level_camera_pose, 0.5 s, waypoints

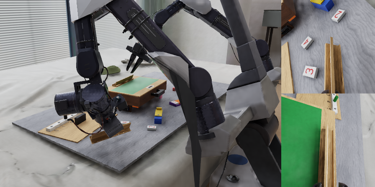R -44 284 1175, -51 85 -15, -80 -40 44, 20. L -87 364 742, 13 78 61, 57 44 -69, 3. Camera 436, 0 32 95, 100 0 0
R489571544449585485420460544020 L478591436513578561557544431003

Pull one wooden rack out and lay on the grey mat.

R488570543448584484420459544020 L479596436515578561557544430000
